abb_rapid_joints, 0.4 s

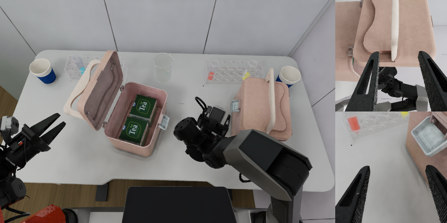R joints 47 120 -45 -19 -69 51, 349 -176 88, 85 -46 -27, -47 -88 2, 63. L joints 30 77 -11 -54 -68 -78, 248 295 219, 79 -60 -7, 4 -7 100, 43. Camera 2 9 776, 46 -1 -89, 1 -100 2
T_ROB_R: MoveAbsJ [47.5,119.8,-45.1,-19.4,-68.5,51.2], vmax, fine, tool0;
T_ROB_R: g_MoveTo 63.0;
T_ROB_L: MoveAbsJ [29.6,76.5,-10.8,-53.5,-68.1,-78.0], vmax, fine, tool0;
T_ROB_L: g_MoveTo 42.9;

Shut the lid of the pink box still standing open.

T_ROB_R: MoveAbsJ [46.0,121.2,-46.3,-19.6,-68.0,52.3], vmax, fine, tool0;
T_ROB_R: g_MoveTo 64.4;
T_ROB_L: MoveAbsJ [31.3,79.7,-10.3,-57.9,-69.5,-80.6], vmax, fine, tool0;
T_ROB_L: g_MoveTo 42.7;
